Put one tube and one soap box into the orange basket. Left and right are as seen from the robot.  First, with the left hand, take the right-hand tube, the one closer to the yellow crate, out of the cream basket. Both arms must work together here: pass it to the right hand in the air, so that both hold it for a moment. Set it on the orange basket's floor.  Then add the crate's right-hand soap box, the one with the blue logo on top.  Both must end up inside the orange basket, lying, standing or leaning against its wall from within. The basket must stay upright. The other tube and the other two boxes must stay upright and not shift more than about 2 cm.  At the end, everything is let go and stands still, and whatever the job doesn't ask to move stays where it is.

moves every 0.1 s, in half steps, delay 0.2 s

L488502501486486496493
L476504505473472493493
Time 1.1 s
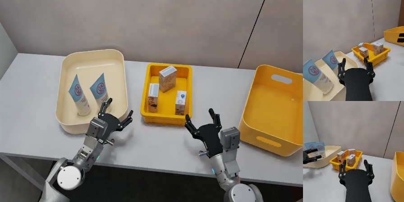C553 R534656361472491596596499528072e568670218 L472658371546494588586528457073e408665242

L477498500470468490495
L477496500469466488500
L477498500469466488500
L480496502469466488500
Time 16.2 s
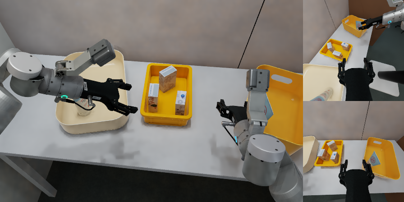C553 R550640358513549586599499486061e592645250 L485627353580557521525500403072e390611278

R378562531502504499500
R400570522500506500500e385554512
R415574516e402546499
R443566510497504503500
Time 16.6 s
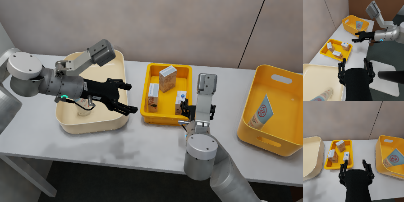C553 R528650365517546587598499481061e574653259 L485627353580557521525500403072e390611278

R464548506
R482524503
R492510500e483510492
Re486508494
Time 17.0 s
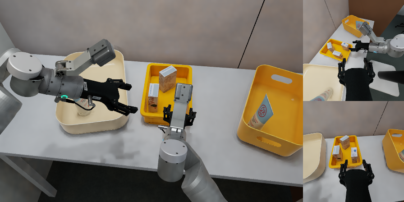C553 R520659366518547586598500480061e563658258 L485627353580557521525500403072e390611278

R498504499
hold
hold
hold
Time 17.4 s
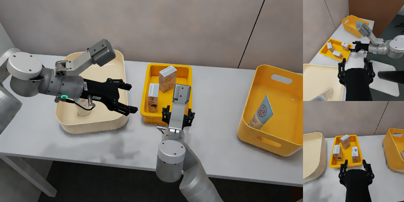C553 R520660366518547586598500480061e562658257 L485627353580557521525500403072e390611278

hold
R503504510
R506510521500498500500
R511518538500496500500
R515524552501496498500e493498506
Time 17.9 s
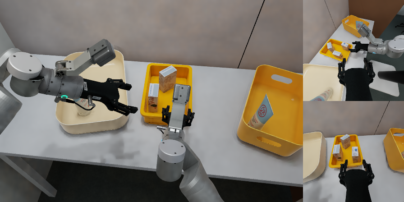C553 R520661368517547586598501481061e562658258 L485627353580557521525500403072e390611278

R516528556e484496511
R511534553
R510524543
R505514532
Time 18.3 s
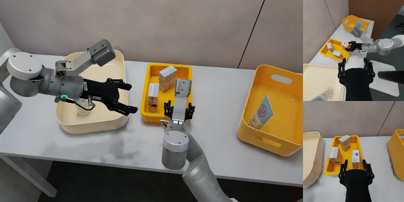C553 R522667379515547587598500483061e561657260 L485627353580557521525500403072e390611278

R498506515500500500460
R499500504500500500460
R498498501500500500469
R498498501500500500488
